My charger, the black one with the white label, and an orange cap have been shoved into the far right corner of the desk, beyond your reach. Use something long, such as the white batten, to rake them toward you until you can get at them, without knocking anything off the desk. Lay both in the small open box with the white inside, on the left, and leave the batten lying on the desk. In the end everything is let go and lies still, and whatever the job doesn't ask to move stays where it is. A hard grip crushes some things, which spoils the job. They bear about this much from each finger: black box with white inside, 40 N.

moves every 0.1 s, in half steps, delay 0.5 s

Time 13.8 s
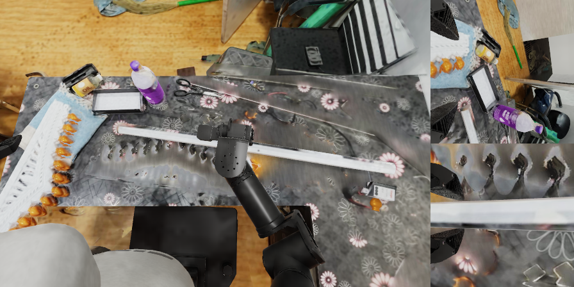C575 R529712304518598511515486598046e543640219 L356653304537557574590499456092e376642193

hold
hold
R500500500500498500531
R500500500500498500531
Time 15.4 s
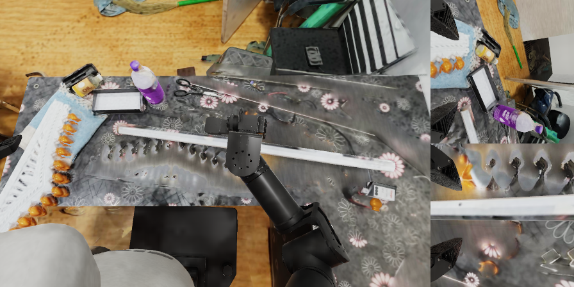C575 R541694304522597509515487598075e555633222 L356653304537557574590499456092e376642193

hold
hold
hold
R518506500500500498500e503500494
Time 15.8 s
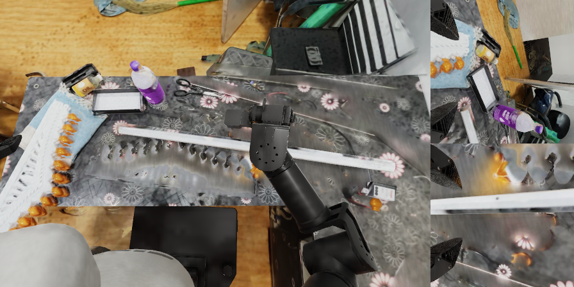C575 R555686305526596507517488598075e563628222 L356653304537557574590499456092e376642193

R570518497499502490500e510498485
R641536484495508480500e518494469
R701550462491512475500e527490458
R742552435487512474500e532484450
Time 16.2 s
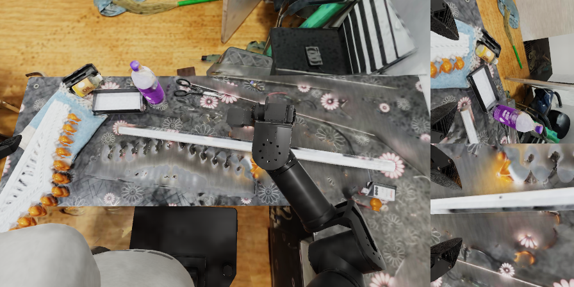C575 R554686305526596507516488598075e565626222 L356653304537557574590499456092e376642193

R762548402485512476500e535480445
R760540374483512478500e535476443
R741532354484512482500e532472448
R709520350486510488500e530470454
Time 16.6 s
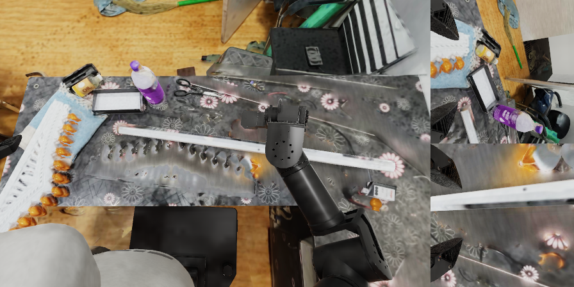C575 R579692303538592505517488598075e568624217 L356653304537557574590499456092e376642193

R667508359489508493500e525472460
R620502386492508497500e518478471
R569500427496506499500e510486485
R526500468e503494492
